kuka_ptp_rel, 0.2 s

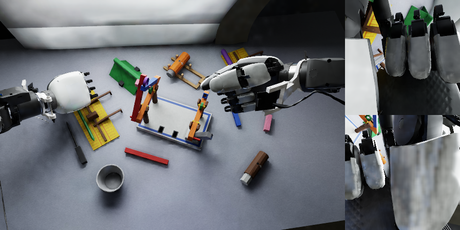R joints -12 -55 69 46 -37 0, 420 -44 283, -4 96 28, -43 -27 86, 25, tips 23 99 80, 27 51 86, 23 74 8, 40 72 -2, 58 70 -13. L joints 54 -76 116 -122 56 -135, 556 306 20, 14 7 -99, 44 -90 0, 12, tips 35 -90 67, 35 -57 74, 15 -76 6, 30 -74 -6, 46 -72 -18. Camera 166 40 744, 40 -2 -92, -6 -100 0

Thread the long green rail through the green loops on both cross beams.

R: GRIP(30.6)
L: PTP_REL {A1 -0.12, A2 0.64, A3 -1.22, A4 -0.32, A5 -0.75, A6 0.55}
L: GRIP(0.0)
